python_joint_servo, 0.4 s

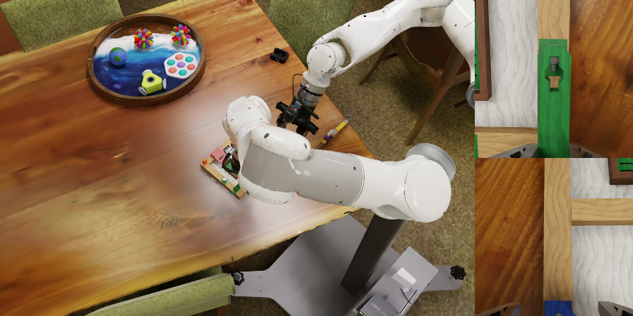R joints 0 -59 -22 -97 60 32 29, 382 71 71, -2 50 -87, 100 3 0, 38. L joints -37 -47 65 -106 -49 30 -42, 375 256 78, 0 0 -100, -100 -3 0, 13. Camera -33 693 1204, 36 -36 -86, -71 -70 0
right.servo_j([0.000, -1.021, -0.391, -1.688, 1.039, 0.559, 0.509])
right.gripper.move(0.038)
left.servo_j([-0.653, -0.812, 1.136, -1.852, -0.860, 0.518, -0.731])
left.gripper.move(0.013)

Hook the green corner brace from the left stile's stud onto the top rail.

right.servo_j([-0.021, -1.036, -0.396, -1.672, 1.032, 0.548, 0.496])
left.servo_j([-0.634, -0.810, 1.133, -1.850, -0.860, 0.521, -0.711])
left.gripper.move(0.000)
